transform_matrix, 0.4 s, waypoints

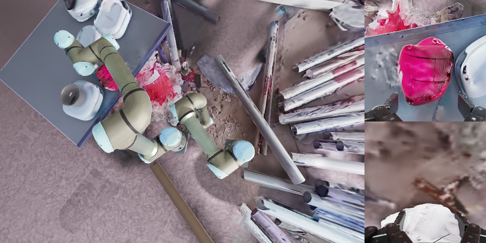R 232 284 19, 15 39 -91, -94 35 0, 74. L 314 723 767, 10 14 -98, -82 58 0, 87. Camera -109 6 1667, 20 15 -97, 20 -97 -11
right matrix: -0.322 -0.935 0.147 0.232 -0.851 0.354 0.388 0.284 -0.415 0.000 -0.910 0.019; gripper: 0.074
left matrix: -0.569 -0.816 0.100 0.314 -0.804 0.578 0.141 0.723 -0.173 0.000 -0.985 0.767; gripper: 0.087

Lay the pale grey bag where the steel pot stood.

right matrix: -0.322 -0.935 0.147 0.232 -0.850 0.354 0.390 0.281 -0.417 0.001 -0.909 0.022; gripper: 0.034
left matrix: -0.569 -0.816 0.100 0.314 -0.804 0.578 0.142 0.723 -0.173 0.001 -0.985 0.767; gripper: 0.088
